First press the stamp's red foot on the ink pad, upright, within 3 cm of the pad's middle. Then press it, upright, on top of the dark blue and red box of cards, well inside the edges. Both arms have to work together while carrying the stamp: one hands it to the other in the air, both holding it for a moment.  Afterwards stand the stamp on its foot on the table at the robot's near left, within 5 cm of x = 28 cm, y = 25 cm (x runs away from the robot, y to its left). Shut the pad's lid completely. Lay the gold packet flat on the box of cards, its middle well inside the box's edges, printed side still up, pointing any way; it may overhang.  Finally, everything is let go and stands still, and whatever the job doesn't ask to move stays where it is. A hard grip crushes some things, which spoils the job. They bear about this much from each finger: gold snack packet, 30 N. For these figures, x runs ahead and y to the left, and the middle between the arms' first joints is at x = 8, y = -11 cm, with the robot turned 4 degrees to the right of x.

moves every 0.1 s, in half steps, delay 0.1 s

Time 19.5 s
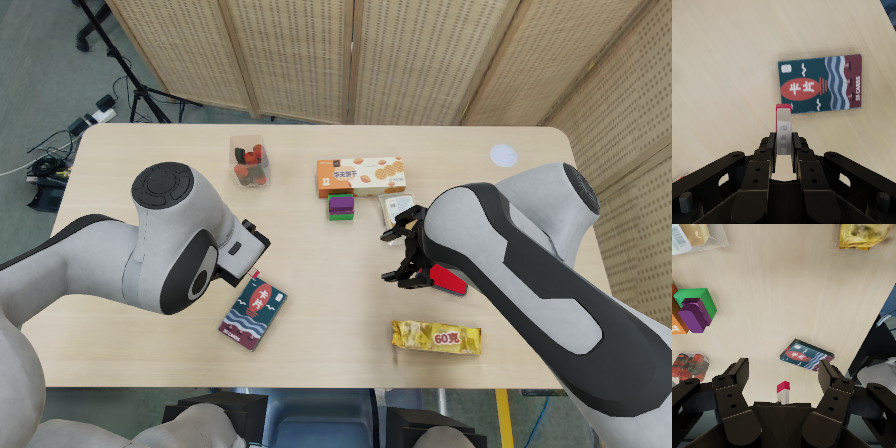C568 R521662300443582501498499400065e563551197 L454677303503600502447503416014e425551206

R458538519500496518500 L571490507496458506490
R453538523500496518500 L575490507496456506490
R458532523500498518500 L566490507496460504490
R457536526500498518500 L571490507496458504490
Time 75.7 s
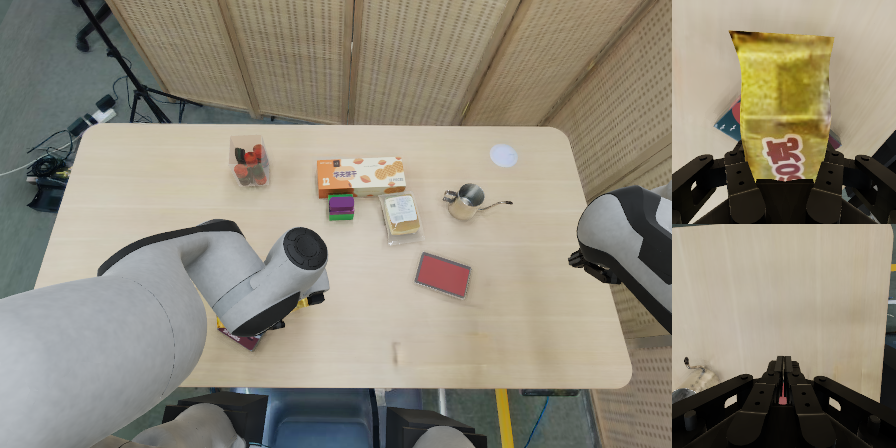C568 R614665300500600500490500400002e563550205 L459703285466594492525500403052e440551230

L465536502
L476532501
L484534499
L490534498
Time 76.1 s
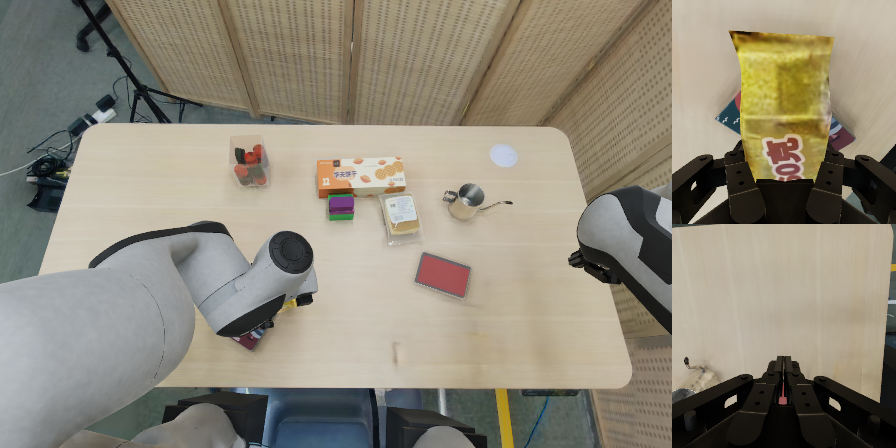C568 R614665300500600500490500400002e563550205 L455705285466594493523501403052e439552231

L493536499
L493536499
L495532498497494499500
L496532500497494499500
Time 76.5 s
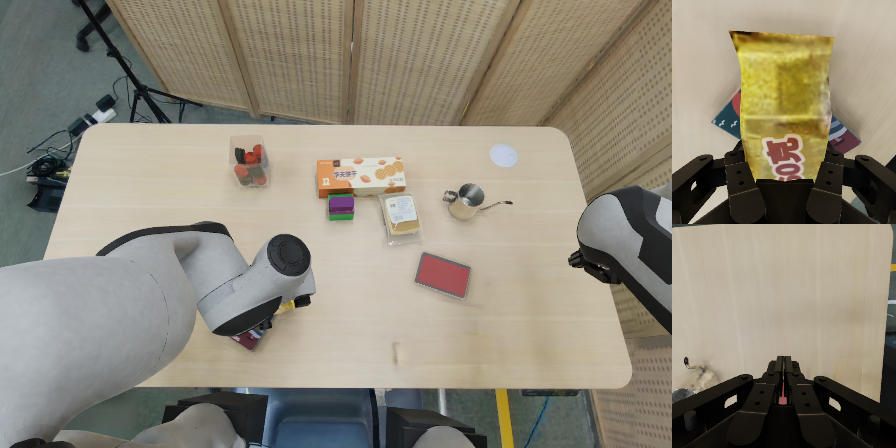C568 R614665300500600499490499400002e563550205 L454708285466594493523501403052e440552235

L498530501
L500526504
L500522504
L501518506
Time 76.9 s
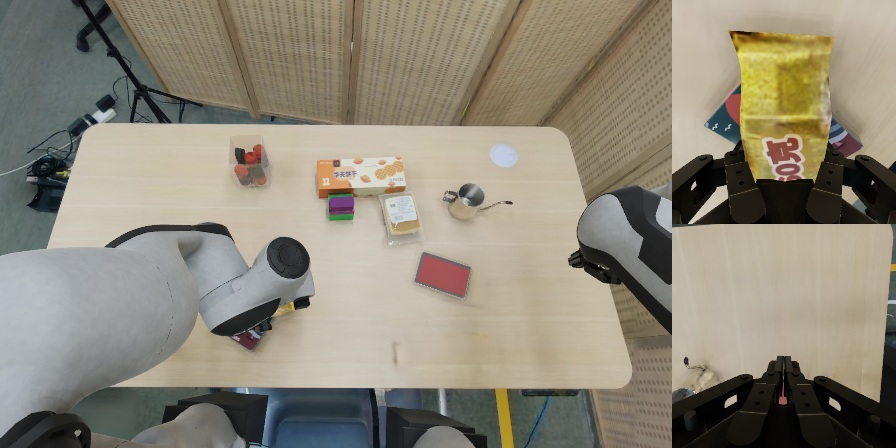C568 R614665300500600499490499400002e563550205 L453710284466594492523500403052e440553238

L499514507
L499514507
L498514505
L498514505
L498514505
L500514504
L500514504
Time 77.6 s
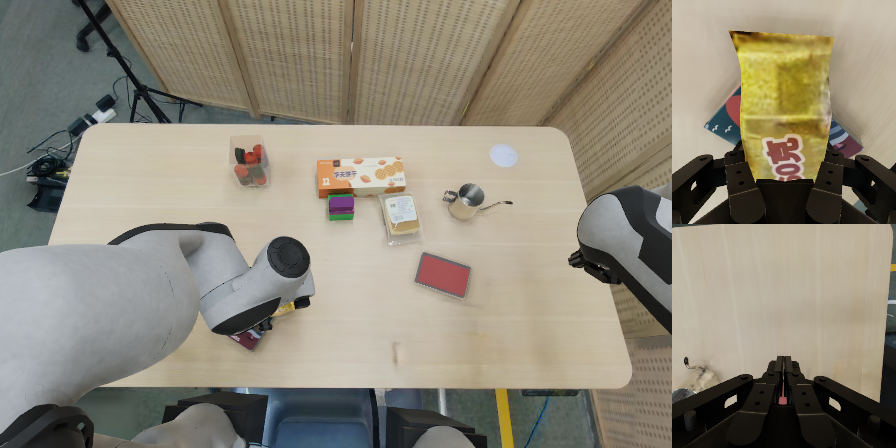C568 R614665300500600499490499400002e563550205 L453711285466594492524500403052e440553239

L500512504
L500512504
L500510504
L500510504
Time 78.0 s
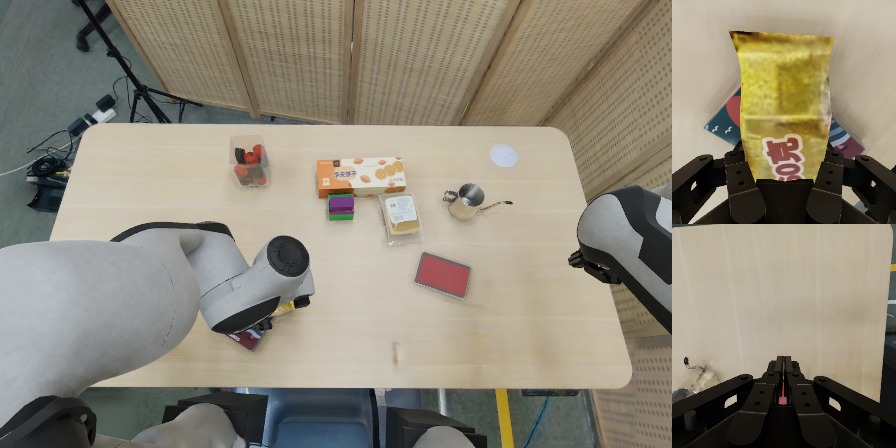C568 R614665300500600499490499400002e563550205 L453711285466594492524500403052e440553239

L501510502
L501508502
L501508502
L501508502
L501508502
L501508502
L501508502
L501508502
L501508502
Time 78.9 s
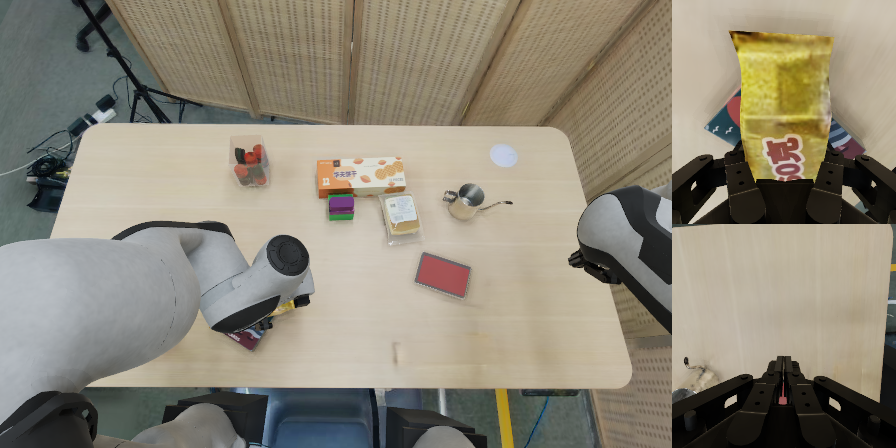C568 R614665300500600499490499400002e563550205 L453711285466594491525500403052e440553240

L501506502
L501506502
L501506502
L501506502
L501506502
L500506500
L502506499
L502506499
L502506499
L502506499
L500502500
L500498500
L500498500500500500533
L500498500500500500533
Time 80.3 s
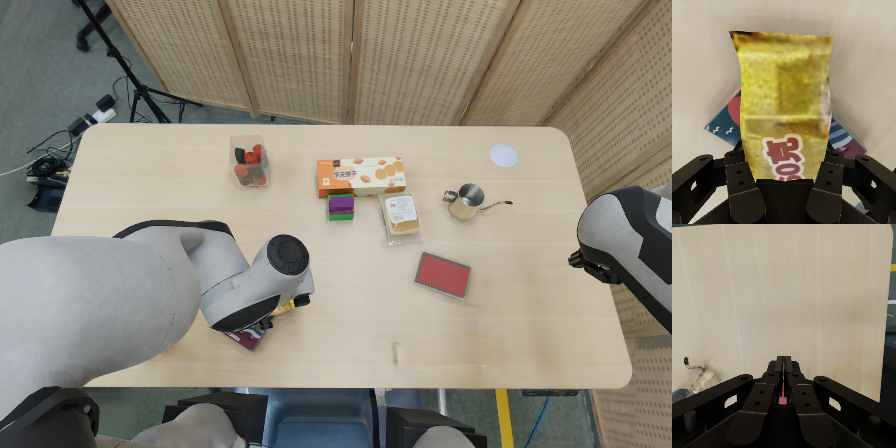C568 R614665300500600499491499400002e563550205 L453712285466594491525500403052e440554240

L500498500500500500533
L499500498500500500522
L501498497500502500510
hold
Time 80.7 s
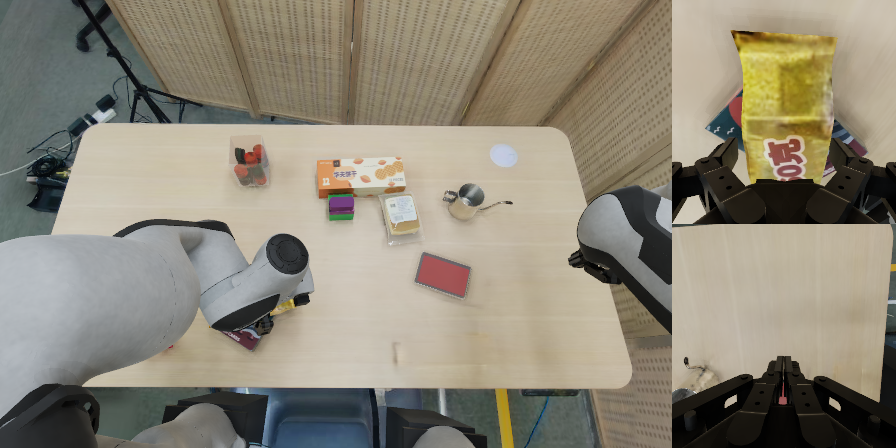C568 R614665300500600499491499400002e563550205 L453712285467594491525500403085e440554240

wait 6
L499484498
L499468498
L499438498
L496410497
L494386496
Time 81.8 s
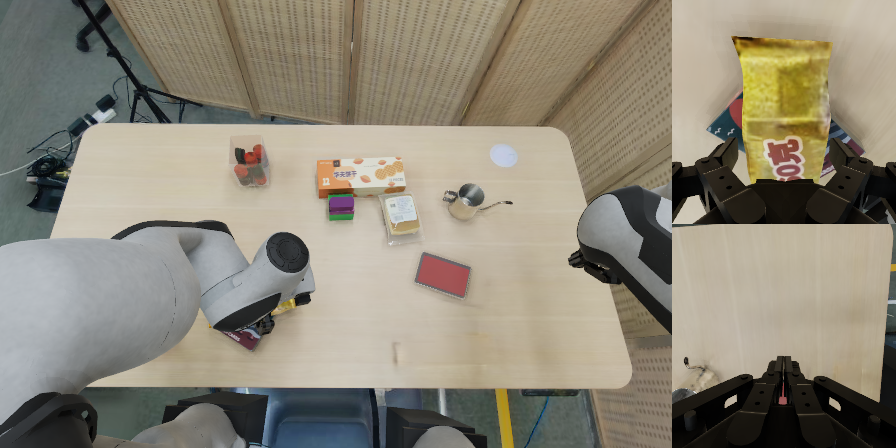C568 R614665300500600499491499400002e563550205 L454709286467594490525498403085e439553235

L493372495
L495384489
L496404484
L498438479
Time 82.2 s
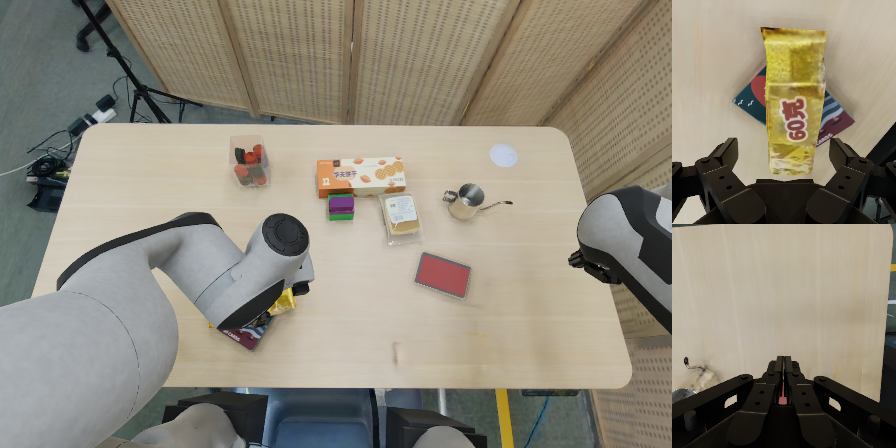C568 R614665300500600499491499400002e563550205 L453693288465594492525501403085e437550221

L498466474
L498486474
L500492473494498496500
L502492477494498496500
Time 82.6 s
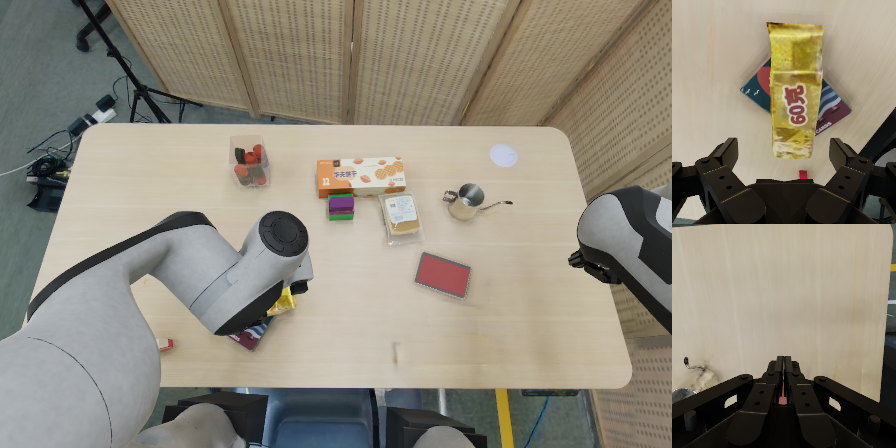C568 R614665300500600499491499400002e563550205 L453690288465593494524503403085e436550214

L503492479494498496500
L501490479494500496500
L501490479495500498500
L502490481495500498500
L502490481
L502490481
L502490481
L502490481
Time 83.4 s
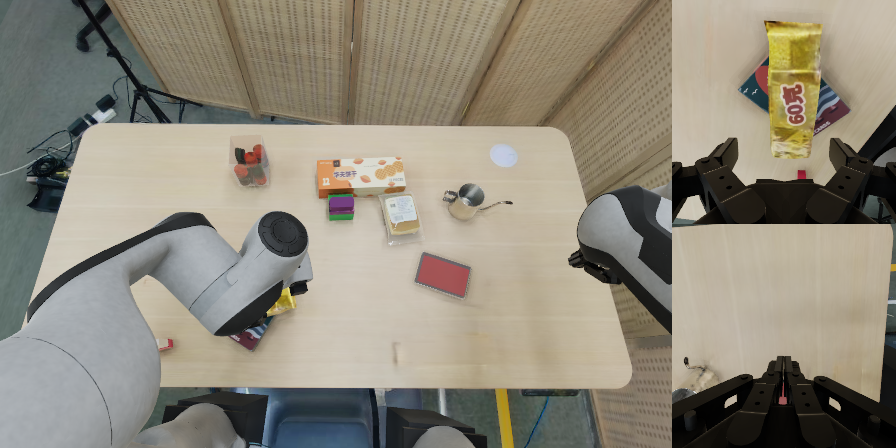C568 R614665300500600499491499400002e563550205 L453690287465593493525502403085e436550214

L504490485
L502490490
L499492494
L498494496
